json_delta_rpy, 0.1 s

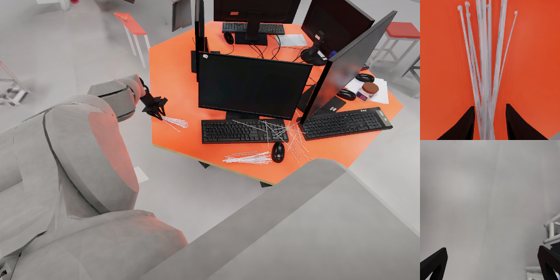R 594 -289 154, 78 -8 -63, 0 -99 13, 89. L 249 814 31, 28 -41 -87, -83 -56 0, 31. Base. Head 58 57. Camera 80 82 871, 30 47 -83, 84 -54 0

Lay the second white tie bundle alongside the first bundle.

{"left": {"position": {"x": 0.3, "y": 1.3, "z": 0.6}, "rotation": {"roll": 0.0, "pitch": -0.1, "yaw": 0.4}, "grip": 0.21}}
